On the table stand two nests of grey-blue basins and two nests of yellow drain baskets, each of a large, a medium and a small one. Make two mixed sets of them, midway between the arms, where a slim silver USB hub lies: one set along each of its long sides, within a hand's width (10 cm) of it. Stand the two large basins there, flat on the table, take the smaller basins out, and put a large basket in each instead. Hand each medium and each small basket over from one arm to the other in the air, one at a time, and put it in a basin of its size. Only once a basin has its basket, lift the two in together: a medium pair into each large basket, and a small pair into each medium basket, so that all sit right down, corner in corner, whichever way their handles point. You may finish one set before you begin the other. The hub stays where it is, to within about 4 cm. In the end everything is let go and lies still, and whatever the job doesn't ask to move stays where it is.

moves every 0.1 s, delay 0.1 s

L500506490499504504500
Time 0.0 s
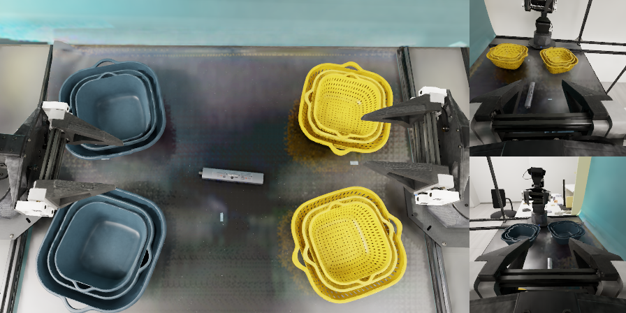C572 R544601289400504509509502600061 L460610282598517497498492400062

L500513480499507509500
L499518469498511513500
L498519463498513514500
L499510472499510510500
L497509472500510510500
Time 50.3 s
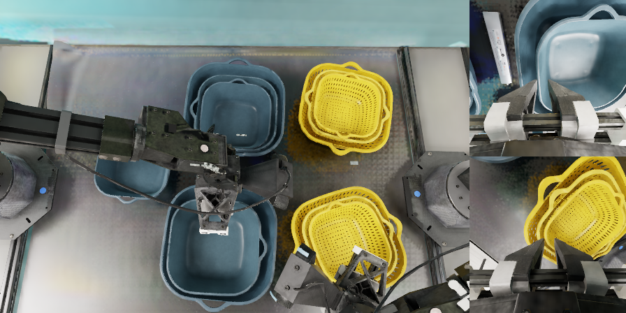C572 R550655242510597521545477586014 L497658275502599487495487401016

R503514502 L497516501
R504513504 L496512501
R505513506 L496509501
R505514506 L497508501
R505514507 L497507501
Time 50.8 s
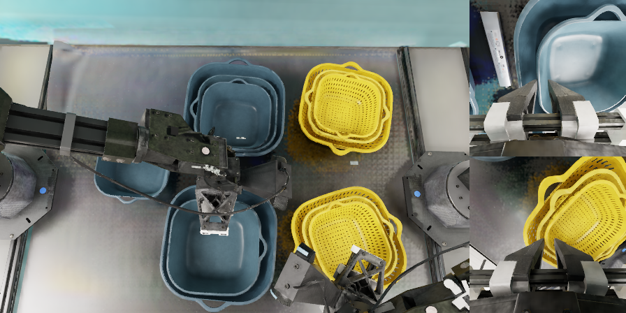C572 R550657242510597520545477586014 L497660275502599487495487401016

R505513508 L497507501
R504511506 L498505501
R503509505 L498504502
R502508505 L499502502
R503507505
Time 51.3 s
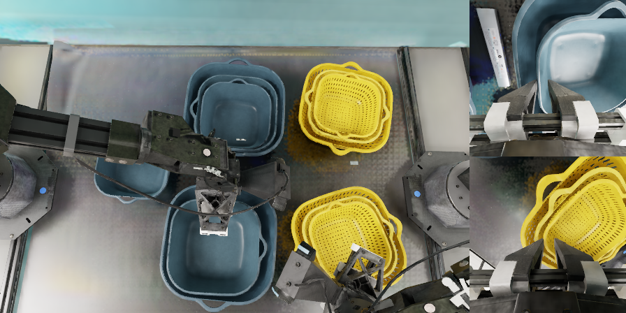C572 R551659243510597521545477587014 L496661275500599487495487401016

R503507505502500497500
R501505503
R501503502
hold
hold
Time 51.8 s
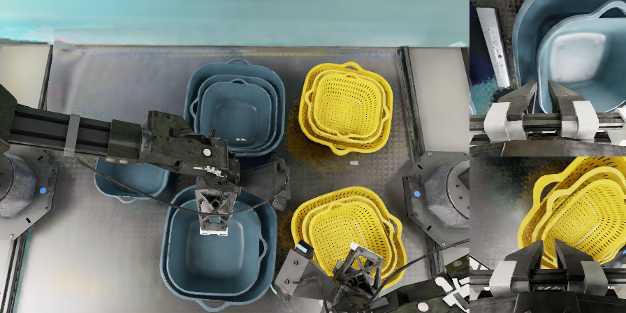C572 R552661243512597522545475586014 L496662275500599487495487401016

hold
hold
R500501499500500500486 L500501499496500500484
R498501497499500500486 L500500499492500500484
R498501497 L500501500492500500495
R498501496 L500501500494500500500
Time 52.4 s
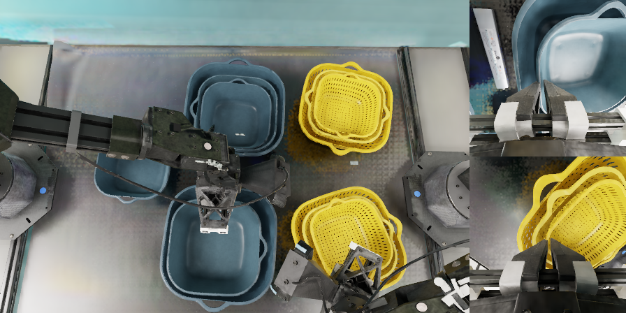C572 R552661244512597522544475586002 L496662275500598482496482402002

R498500497 L499501498496500500500
R498500496 L499500498
R498492497 L499494499
R498485497 L499488499
R498470497 L500475500
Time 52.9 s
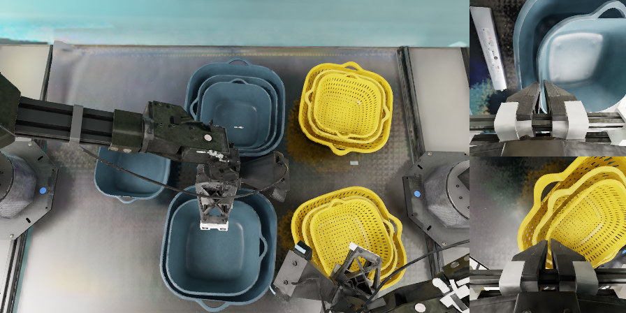C572 R552661243513597522544474586002 L496662275499597477496477403002

R498457497 L503463500
R498456497 L505451500
R498461498 L506444501500500497499
R498474498 L505455501501500497499
R498484497 L505469500501500497499
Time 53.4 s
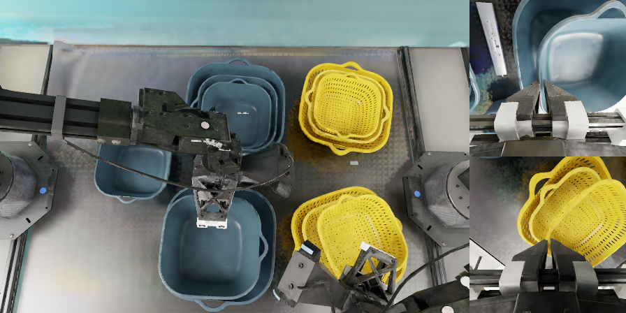C572 R552648243514596523544473586002 L495649275496597477497477403002

R498491497 L505478500500500496499
R497492497 L504480499500500496499
R497493498 L504479499500501496499
R498493498 L505481499500500496499
R498494498 L505484499500500496499
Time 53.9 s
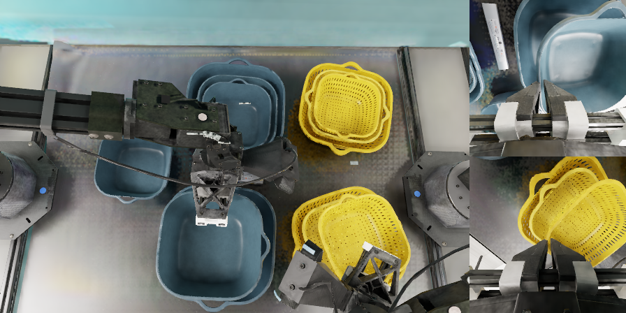C572 R552646243514597522544474586002 L495644275496597477497477403002

R499496499 L504487499500500497499
L504487499500500497499
L504488499500500497499
L505489500500500496499
L503491499500500497499
